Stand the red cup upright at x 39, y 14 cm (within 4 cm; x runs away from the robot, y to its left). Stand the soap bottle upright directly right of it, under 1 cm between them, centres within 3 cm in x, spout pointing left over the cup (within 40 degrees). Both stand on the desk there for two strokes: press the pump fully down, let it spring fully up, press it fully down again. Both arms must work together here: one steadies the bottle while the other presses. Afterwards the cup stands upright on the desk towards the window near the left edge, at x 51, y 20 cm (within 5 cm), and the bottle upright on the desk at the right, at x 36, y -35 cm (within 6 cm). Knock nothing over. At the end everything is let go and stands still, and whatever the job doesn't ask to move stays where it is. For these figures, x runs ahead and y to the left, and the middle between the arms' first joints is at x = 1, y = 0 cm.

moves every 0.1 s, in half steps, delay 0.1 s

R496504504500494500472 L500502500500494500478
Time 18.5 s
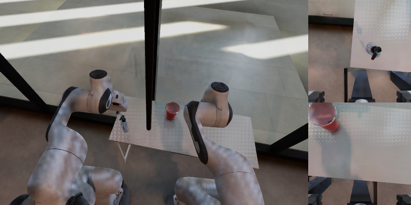C555 R570697356500600500600500491078e561639236 L448696368497600499599503490078e437638249

R493508509500488500472 L502502502500488500478
R484520522500474498489 L504506504500480500493
R475530533500462496509 L505508506500474500509
R468544543497452494500 L509512507500462500500
R467554550497446494500 L511516509500452500500
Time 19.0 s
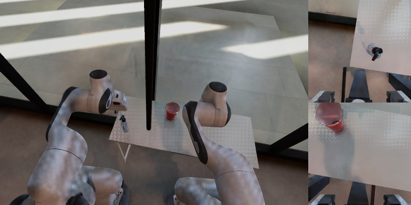C555 R567698359501600503600499506049e562638238 L448696368497600499600503501056e437638250

R467560552495442492500 L511520513500446498500
R467562554497442492500 L512524515500444498500
R469560553497442492500 L512528515498442498500
R469558551497440492500 L512532515498442498500
R469556551497440492500 L512532515498442498500
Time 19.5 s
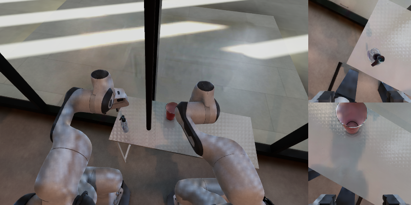C555 R560706368503600504591495541049e565634247 L450698369498600499593503535056e441637250

R469554551499440492500 L512532515498440498500
R469554553499442494500 L512532515500440498500
R469552553499442494500 L512532515500440498500
R469552553499442494500 L511532513500442498500
R470552555499442494500 L509532513498442498500
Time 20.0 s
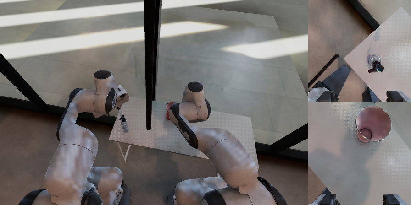C555 R553714376505600508570491571049e567631258 L452700371499600499574502567056e446637253

R470552557499442494500 L509530513498442498500
R470552559501442494500 L509530513500440498500
R468552560501442494500 L510532515500440498500
R468552560501440494500 L511532513500440498500
R466552560501440494500 L509532513500442498500
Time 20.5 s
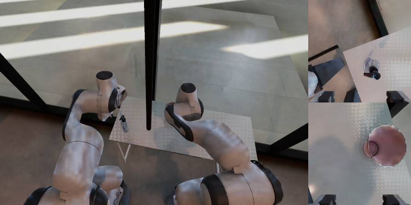C555 R547722384503599512540488591049e566630268 L454703373499600499545501589056e450636254

R468552560502442496500 L509532513500442498500
R473546553502452496500 L509532513500442498500
R478540544500460496500 L509532513498440498500
R483532534500470498500 L509532513498440498500
R487524528498478498500 L510532515500440498500
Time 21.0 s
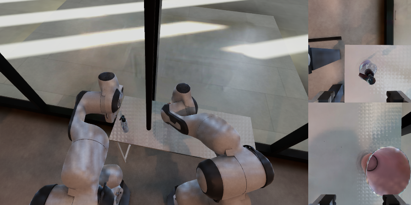C555 R542728391501599515513485598049e565629278 L455705374500600499513501599056e453636256

R492516519498486500500 L510532515500442498500
R493512515498492500500 L509532513500442498500
R495510513 L509532513500442498500
R497512510 L509532513500440498500
R497512510 L509532513500440498500
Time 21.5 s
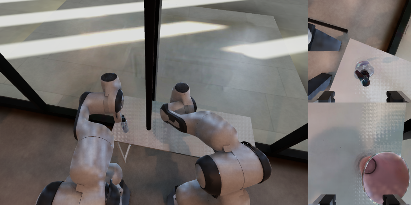C555 R541729393501599515507485599049e564629281 L457708377500600500473500596056e457636258

R497512510 L509532513498440498500
R497512508 L509532513498442498500
R497510508 L509532513498442498500
R496506504 L510530515500442498500
L510530515500442498500
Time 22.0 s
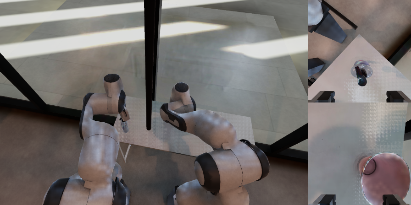C555 R541731394501599514505486599049e564630282 L459711378499600500443499582056e461637259

L507528513500450498500
R500496498 L505526512500460498500
R500496498 L503522510500470498500
R502496496 L503520508500476496500
R502498496 L503520508498482496500
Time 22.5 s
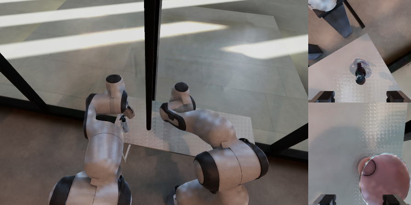C555 R540731395501599514506486599049e564630283 L460713379499600501424499565056e464637261

R502498496 L503518508498486496500
R502498496 L503518506498490498500
R502498496 L503516506498494498500
R502498496 L503516506500494498500
R502498496 L503516506
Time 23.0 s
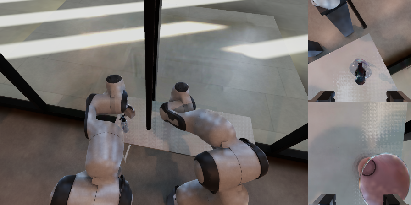C555 R540731395501599514506486599049e564630283 L460714379499600500420499560056e464637262

R502498496 L501514506
R502498496 L500512504
R502498496 L500508502
R502498496
R502498496
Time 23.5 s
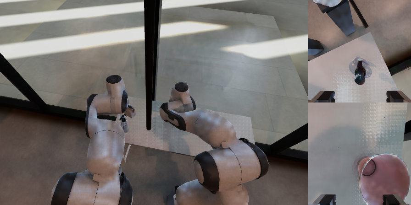C555 R541731395501599514506486599049e564630283 L460715380500600500419500559056e465637263

R502498496
R502498496
R502498496
R502498496
R502500496
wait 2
